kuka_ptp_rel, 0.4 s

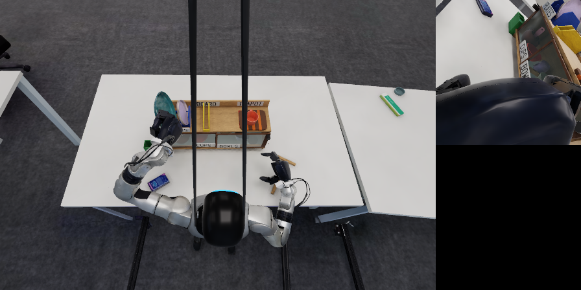R joints 25 -33 -22 -19 4 -18 22, 238 -179 147, 24 91 -34, 76 4 65, 94, tips -24 27 117, -28 136 118, -53 46 56. L joints -55 86 -7 -20 43 -37 -43, 285 225 397, 64 71 -29, 71 -70 -13, 4, tips 5 79 120, 10 98 119, 51 52 62. Camera -139 14 1049, 46 0 -89, 4 -100 2

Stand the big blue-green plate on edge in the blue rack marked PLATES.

L: PTP_REL {A1 -3.23, A2 -9.24, A3 -8.31, A4 7.19, A5 29.21, A6 -3.32, A7 19.84}
L: GRIP(0.0)
